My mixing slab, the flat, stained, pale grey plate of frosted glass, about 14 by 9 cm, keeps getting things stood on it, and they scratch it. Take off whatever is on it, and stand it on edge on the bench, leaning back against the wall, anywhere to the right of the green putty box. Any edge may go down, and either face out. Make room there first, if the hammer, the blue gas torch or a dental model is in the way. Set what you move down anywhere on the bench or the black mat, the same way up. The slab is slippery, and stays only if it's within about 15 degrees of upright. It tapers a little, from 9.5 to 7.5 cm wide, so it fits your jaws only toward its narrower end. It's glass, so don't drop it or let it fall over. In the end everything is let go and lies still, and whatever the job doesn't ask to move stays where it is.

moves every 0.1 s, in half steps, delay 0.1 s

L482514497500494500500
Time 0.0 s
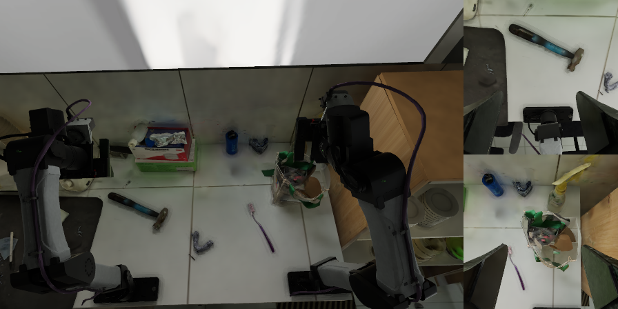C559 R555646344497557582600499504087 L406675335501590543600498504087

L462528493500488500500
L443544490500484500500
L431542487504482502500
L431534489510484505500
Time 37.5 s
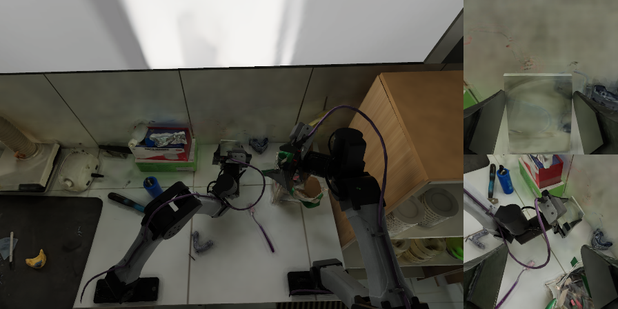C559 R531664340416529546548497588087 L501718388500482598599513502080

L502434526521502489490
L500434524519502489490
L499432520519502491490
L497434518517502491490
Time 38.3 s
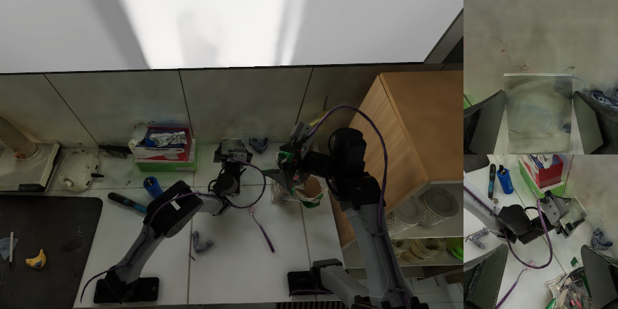C559 R531664340416529546548497588087 L501716391501479598599512502080

L497446508513502491490
L500460502509502493490
L502468498506502494490
L502472498504500494490
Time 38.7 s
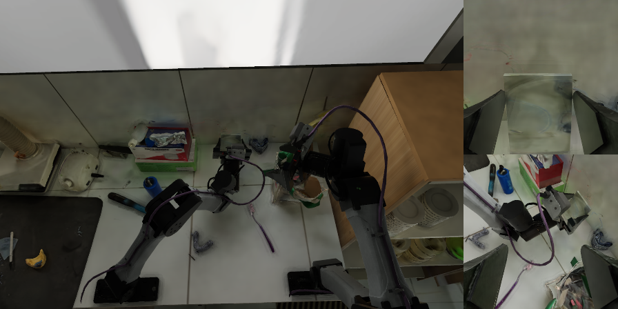C559 R531664340416529546548497588087 L501713392501475597599510502080

L502474498
L500476498
L500480498
L500482496
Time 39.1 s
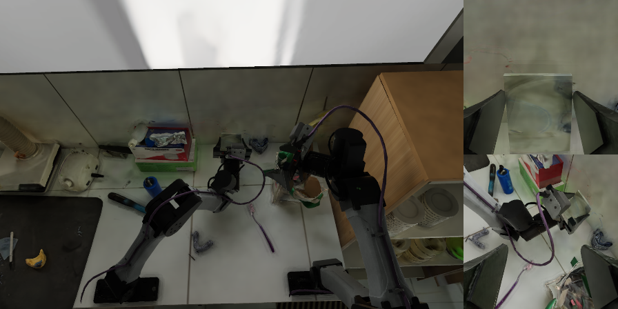C559 R531664340416529546548497588087 L501712392501474597600509502080

L500484496
L500490498
hold
L498506500
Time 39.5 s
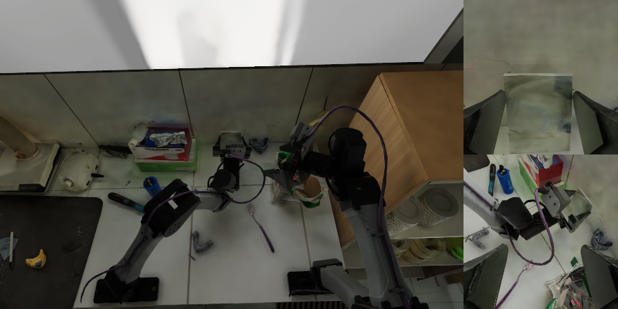C559 R531664340416529546548497588087 L501709392500473596600508502080

L498506500
L498506500
L498506500
L498506500
L498506500
L500506500
L500506500
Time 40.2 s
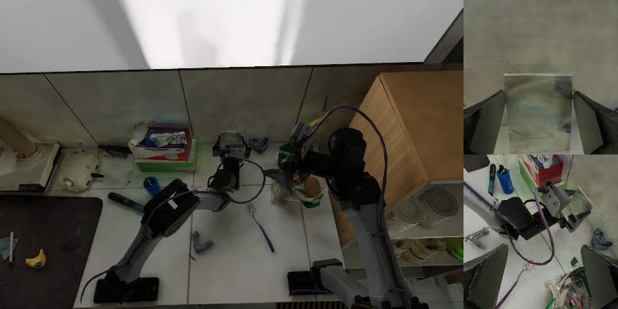C559 R531664340416529546548497588087 L501709392500473596600508502080

L499512514
L500516528
L503526544
L500544556498502506490
L500568552491504511490
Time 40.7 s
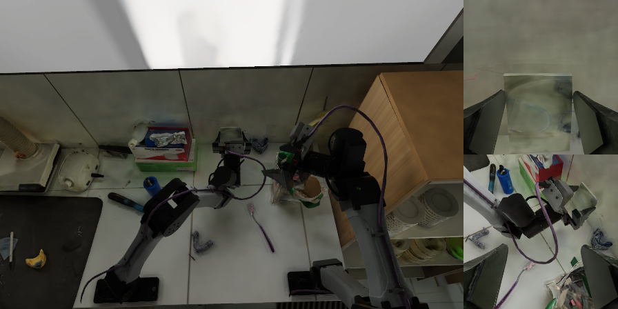C559 R531664340416529546548497588087 L500702396496468595600501504080

L507598547487506517490
L515604539485508517490
L520596535487510515490
L518586529487508513490
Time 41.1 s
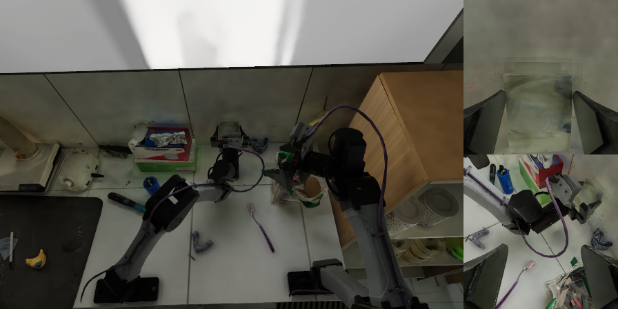C559 R531664340416529546548497588087 L499707402496469595600503505080

L512582523489508513490
L511582519489508511490
L511588515489508513490
L511590515489506511490
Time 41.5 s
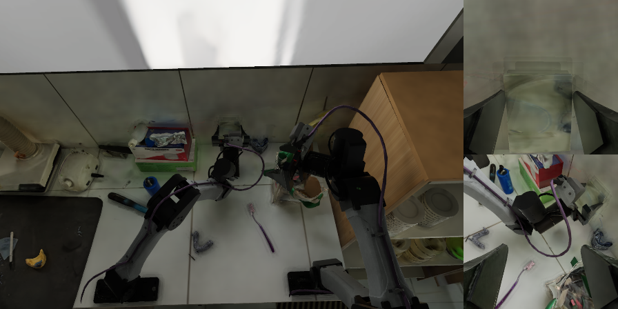C559 R531664340416529546548497588087 L500709403497469595600504504080

L511588513489506511490
L509578511489506509490
L507570509491506509490
L507566509491506509490
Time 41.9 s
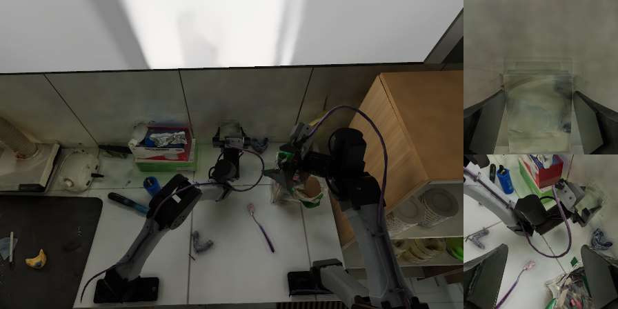C559 R531664340416529546548497588087 L500711404497470595600505504080

L507566509491506509490
L507566509491506509490
L507566509491506509490
L505560508491504509490
L502542506493502508490
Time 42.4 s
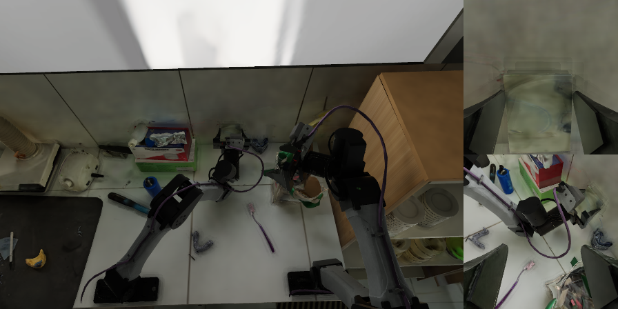C559 R531664340416529546548497588087 L501718404500473596600508502080

L502518504
L500514502
L500512500
L498512500
